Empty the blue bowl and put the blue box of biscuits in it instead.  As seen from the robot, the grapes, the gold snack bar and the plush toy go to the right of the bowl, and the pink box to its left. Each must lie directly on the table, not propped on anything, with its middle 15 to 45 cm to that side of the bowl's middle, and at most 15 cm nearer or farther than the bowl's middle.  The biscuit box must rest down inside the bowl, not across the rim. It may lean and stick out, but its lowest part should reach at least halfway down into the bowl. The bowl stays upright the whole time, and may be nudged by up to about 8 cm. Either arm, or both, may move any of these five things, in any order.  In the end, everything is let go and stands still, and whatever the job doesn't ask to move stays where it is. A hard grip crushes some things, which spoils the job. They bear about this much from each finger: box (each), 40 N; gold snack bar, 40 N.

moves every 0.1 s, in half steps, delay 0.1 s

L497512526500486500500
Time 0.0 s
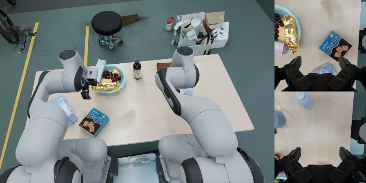C560 R551717375501600499508498400085e559630258 L429713372501600502505502400085e434629253

L495524552500472500500
L495532572498468500500
L497528570498468500500
L497514546500480500500
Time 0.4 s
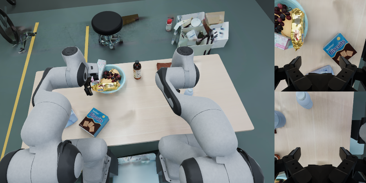C560 R551717375501600499508498400085e559630258 L428719382500600501525501403085e435625264

L498516544500478500500
L495522554500470500500
L497522550500480500500
L497522550498478500500
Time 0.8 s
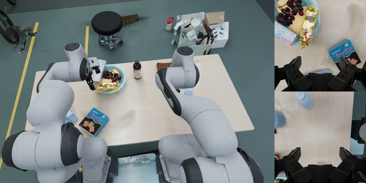C560 R551717375501600499508498400085e559630258 L427723392500600501542501409085e435623277

L495518552500470500500
L497518548500478500500
L497524550500478500500
L495520554500470500500
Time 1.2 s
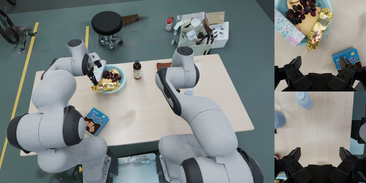C560 R551717375501600499508498400085e559630258 L426727402501600501558501418085e434622290

L495518548498480500500
L497524550498480500500
L496522556500470502500
L495518546500478502500
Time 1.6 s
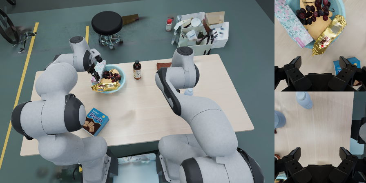C560 R551717375501600499508498400085e559630258 L426731410501600501570500429085e433623299

L495522550498478500500
L495520554500470500500
L495518548500480500500
L497524550500480500500
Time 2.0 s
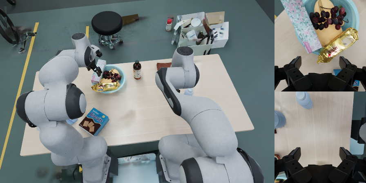C560 R551717375501600499508498400085e559630258 L424736422500600500584500446085e430626312

L496522556500470500500
L495518548500478502500
L497524548498480502500
L498520544500474500500
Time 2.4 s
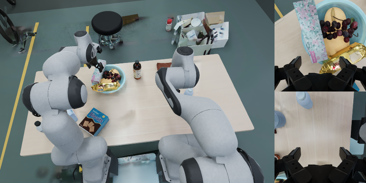C560 R551717375501600499508498400085e559630258 L423741431500600500591500459085e429630322

L495522548500478500500
L497530534498486500500
L498524522498490502500
L498520516500492502500
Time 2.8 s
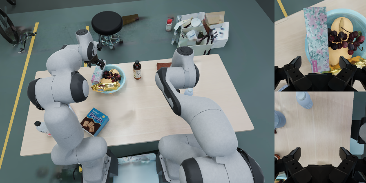C560 R551717375501600499508498400085e559630258 L423746440500600500597499475085e428635331

L499518514500494500500
L499514512500494500500
L499512512
L501512510500496500500
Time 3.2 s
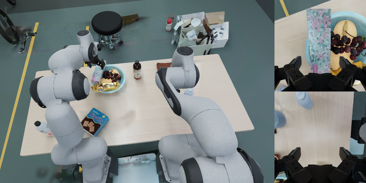C560 R551717375501600499508498400085e559630258 L422750442500600499598500480085e427637334

L501514510
L499514510500496500500
L501508508
L501502506
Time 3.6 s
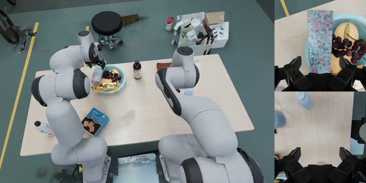C560 R551717375501600499508498400085e559630258 L422752443500600499598500482085e427638336

hold
hold
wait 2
L497522506
L497538510500502500500
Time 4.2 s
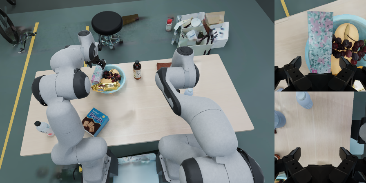C560 R551717375501600499508498400085e559630258 L422753444500600499598500483085e427639337

L497542514
L499530508
L498518502
L500520500
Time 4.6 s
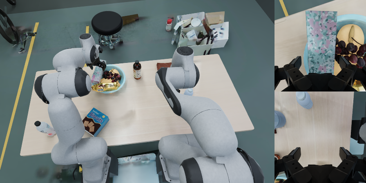C560 R551717375501600499508498400085e559630258 L422760446500600499598499482085e427642340

L500520500
L500516502
L498512500
L498514500
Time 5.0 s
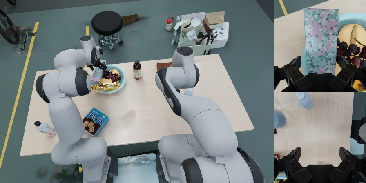C560 R551717375501600499508498400085e559630258 L422763446500600499598499482085e427643342

L500516500
L500510502
hold
hold
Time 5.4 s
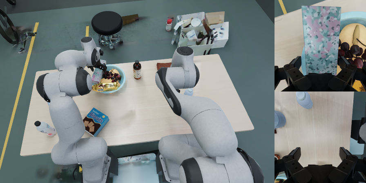C560 R551717375501600499508498400085e559630258 L422766446500600499598499482085e426644343

hold
hold
R473506507500500500491 L500498500500500500460
R448512517500500500491 L500498500500500500460
R429518523500500500494 L500498498500500500460
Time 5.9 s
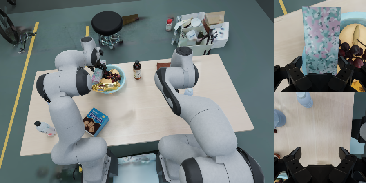C560 R548717375500600499508499400079e559629259 L422766446500600499598500482076e426644343

R433518525 L500498498500500500460
R437516522 L500500498500500500460
R435516522 L500500498500500500460
R433516521 L500500498500500500460
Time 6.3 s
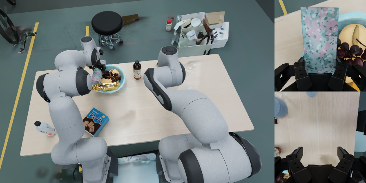C560 R534721380500600499508499400076e558626267 L422765446500600500598500482057e426644343

R433516523 L500500498500500500460
R433516523500502500500 L500486500
R433518523 L500472500
R433518521 L500460500
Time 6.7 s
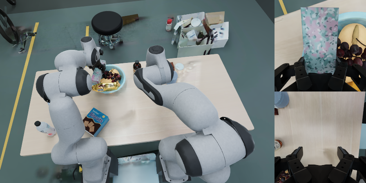C560 R522724383500600499507499400076e556624275 L422765446500600499598500482056e426644343

R433516521 L488450499500506500490
R435516524 L476444498500510500490
R433516523 L466438495500510500490
R433518523500502500500 L455456491500518498490
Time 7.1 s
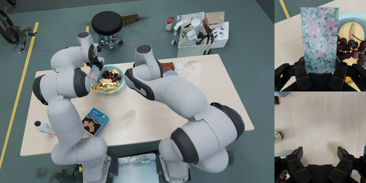C560 R508727388500600499507499400076e553622285 L419756445500600500598500478056e426640338

R435516522 L447478489500524498490
R435516522 L437492488500524498490
R435518524 L439492488500524500490
R433518525 L443492488500526500490
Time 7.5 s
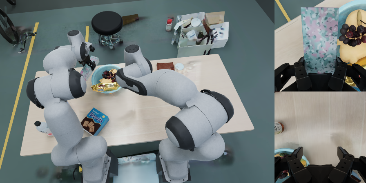C560 R492731392500600499506499400076e549623298 L406749442500600499592500461056e423638335

R435518524 L439496488500526498490
R435516524 L437498488500524498490
R435516524500502500500 L439496490502524498490
R433516523 L443496490502524500490
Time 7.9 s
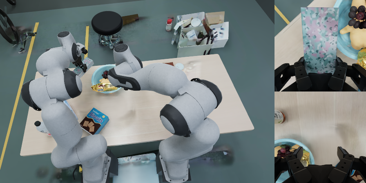C560 R480734396500600499506499400076e545624308 L394749439500600499584500446056e419638333

R435518524 L441502490500524500490
R433516521 L437508490500524500490
R433518521 L437512491500524498490
R435516522 L450532495502520498490
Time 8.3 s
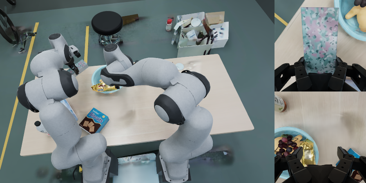C560 R466738401499600499506499400076e541628320 L381750436500600499573500432056e415638333

R435516524500502498500 L466550499502514498490
R437516524 L476564502502514500490
R462510514 L484536502500508500490
R464514514 L490534503
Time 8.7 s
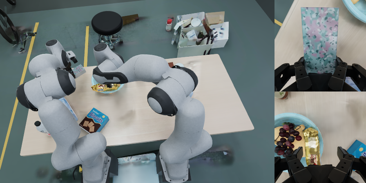C560 R452741405500600499505499400076e535635330 L373760434500600500564500423056e411642336

R456518518 L499548506
R440524520 L501568506
R458520516 L497550506
R481518512 L496528504
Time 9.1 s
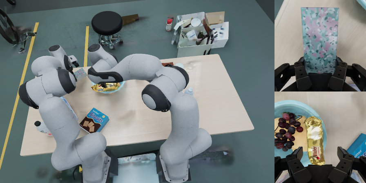C560 R442745408500600499505499400076e529641336 L372773434501600499563499422056e408647341

R489522505 L498522504
R488530503 L500532504
R489524507 L499528506
R493516507 L497516506
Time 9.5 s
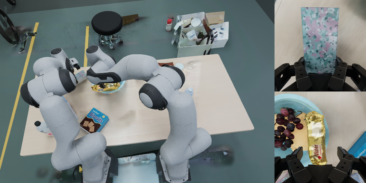C560 R439750409500600499505499400076e526644339 L372779434500600499563499422056e407650343

R493512505 L497510506
R492514503 L497512506
R494514503 L497512506
R494514503 L497512506
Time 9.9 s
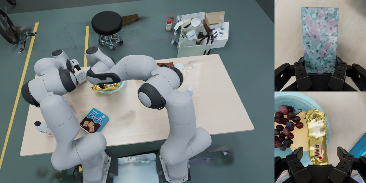C560 R438752409500600499505499400076e525646340 L372782434500600499563499422056e407651344

R494514503 L497510506
R496508504 L499506506
R498504504 L497500506
L498498504
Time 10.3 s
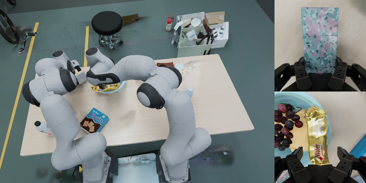C560 R437754410500600499505499400076e524647341 L372784434500600499563499422056e406653345

L498498504
L500498504
L500498504
hold
hold
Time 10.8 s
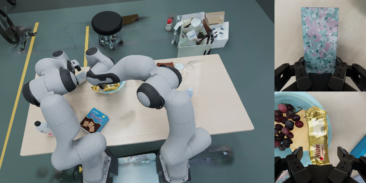C560 R437754410500600499505499400076e524647341 L372784434500600499563499422056e406653345

hold
hold
R502518504502496500500 L500500500500500500522
R501538508502490500500 L500498500500500500522
R499548508500492502500 L500498500500500500522
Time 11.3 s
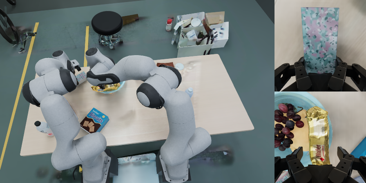C560 R437757411501600500507500400076e524648342 L372784435500600500563500422060e406653345

R499542506 L500498500500500500514
R500528504 L500484498500500500505
R500526500 L500468498
R498522500 L502448498
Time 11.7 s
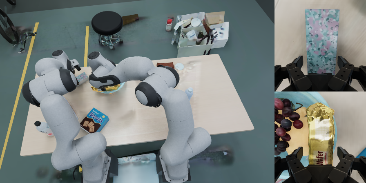C560 R437765412500600499509499400076e522652345 L372782435500600500563500422078e407652345

R500516500 L502446496
R500508500 L502460498
L502470498
L502474498
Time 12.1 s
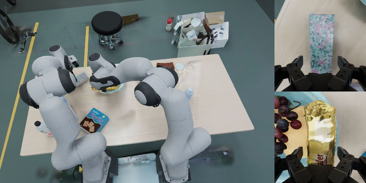C560 R437768412500600499509499400076e522653346 L372772435500600500563500422078e409647341

L502472498
L502476498
R500502500 L502486498
L502488498
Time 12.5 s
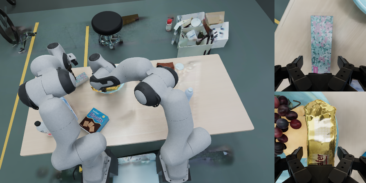C560 R437768412500600499509499400076e522653346 L371767435499600500563500423078e410645339

L502486500
L502484500
L502486500
L502492500
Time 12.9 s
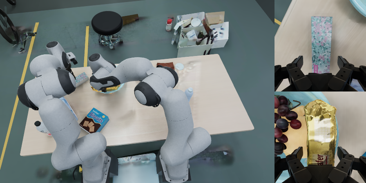C560 R437768412500600499509500400076e522653346 L371764435499600500563500423078e410644338

L502498500
L502500500
hold
hold
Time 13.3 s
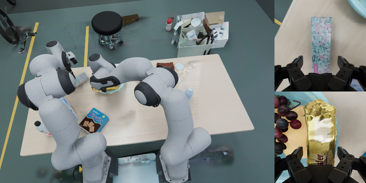C560 R437768412500600499509500400076e522653346 L372763435500600500563500423078e410643338

hold
R500500500500498500460 L513500473496512498460
R500500500500498500460 L523500448492524497460
R500500500500500500460 L527498430490528497460
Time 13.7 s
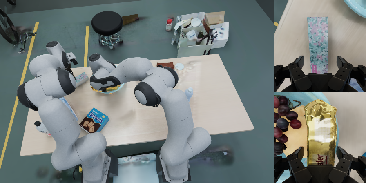C560 R437768412500600500510500400067e522653346 L373763432501600497558497418068e411642336

R500498500500500500460 L525496432490528497464
R500498500500500500460 L517498455492518497474
R500500498500500500460 L517498455492520497485
R500500498500500500460 L522498446490528497495
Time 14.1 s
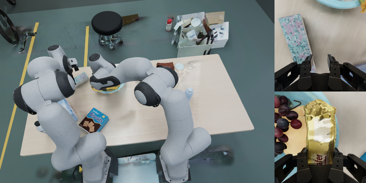C560 R437768412500600500510500400044e522653346 L378763420502600491544491411033e413638331

R500500498500500500460 L519498452492518497500
R500480498500500500460 L519496454494518497500
R500462500 L520500446492526495500
R502462500 L519500452492518495500
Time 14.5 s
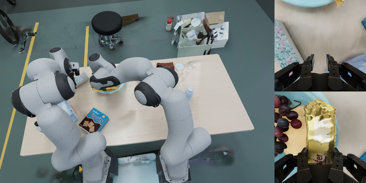C560 R437766412500600500510500400044e522652345 L383763409503599483525483405028e415634327

R502452500 L514496459494516495500
R500442500 L516498457492520495500
R500426500 L521500448492520495500
R502424498 L519498452494520495500
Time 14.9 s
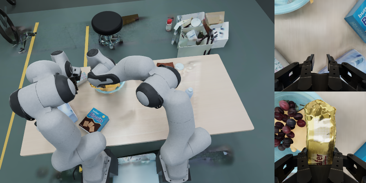C560 R437756412500600500510500400043e524648342 L387763399504597477510477403028e417632322

R502432500 L517496453495520493500
R502430502 L517498453495520493500
R502450500 L511498469496512496500
R515456508498492500490 L511498469496512496500
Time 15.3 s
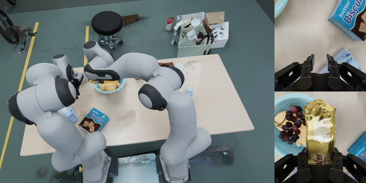C560 R437741412500600500510500400043e526644338 L391763390505596473495473404028e419629318

R530456519498484500490 L516498459493518493500
R540438526500484500490 L521498448493520493500
R548454527500480500490 L521498448495522491500
R551482529498474500490 L519498448493522491500
